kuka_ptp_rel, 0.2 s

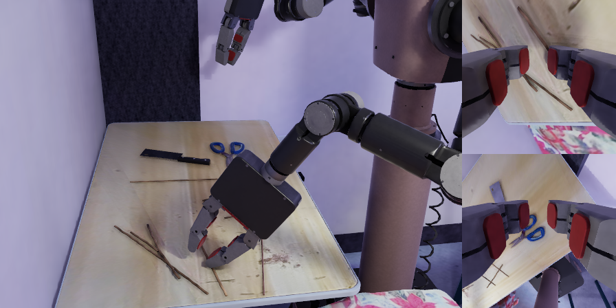R joints -23 117 -86 104 -43 -147 -157, 430 -420 260, 32 -2 -95, -67 -72 -21, 33. L joints -112 -69 133 -102 -25 70 77, 564 271 23, 46 -32 -83, -67 48 -56, 35. Camera 632 1169 659, -13 -90 -41, -99 14 0

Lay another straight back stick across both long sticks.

R: GRIP(36.7)
L: PTP_REL {A1 0.90, A2 1.22, A3 -0.84, A4 -1.11, A5 -0.57, A6 -0.11, A7 0.45}
L: GRIP(35.1)
